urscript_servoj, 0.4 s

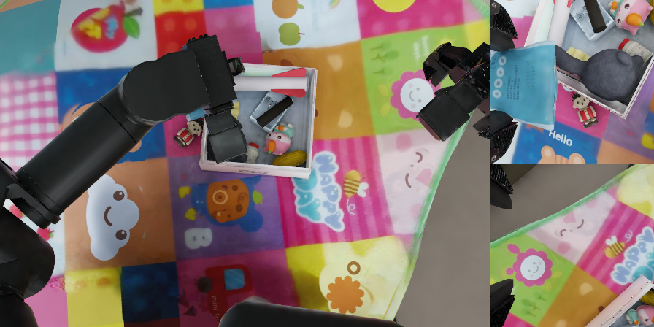R joints -64 -69 72 -109 14 5 82, 427 -318 193, 2 -1 -100, 83 56 1, 82. L joints -61 25 -71 -81 -53 -23 -80, 541 79 128, 34 8 -94, -23 97 0, 64. Camera 160 43 1133, 22 -2 -98, -10 -99 0
servoj([-1.1233, -1.2059, 1.2587, -1.9057, 0.2435, 0.0915, 1.4232]) # right
rq_move(0) # right
servoj([-1.0705, 0.4300, -1.2420, -1.4065, -0.9335, -0.3942, -1.3909]) # left
rq_move(57) # left

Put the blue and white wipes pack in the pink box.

servoj([-1.0991, 0.2744, -1.3536, -1.3822, -0.9906, -0.5569, -1.2882]) # left
rq_move(183) # left
